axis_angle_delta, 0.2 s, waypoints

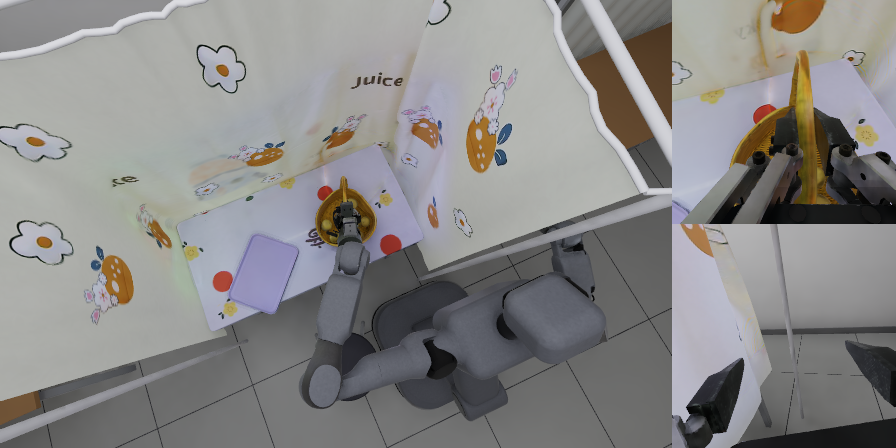R 418 -328 233, 93 26 -26, 27 -96 0, 88. L 561 244 287, 75 -24 -62, -31 -95 0, 15. Camera 233 404 1470, 22 -8 -97, -40 -92 -1

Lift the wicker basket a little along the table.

left position: -0.3 -0.2 1.6; rotation: -0.08 0.43 0.90 0.6; gripper: 0.0
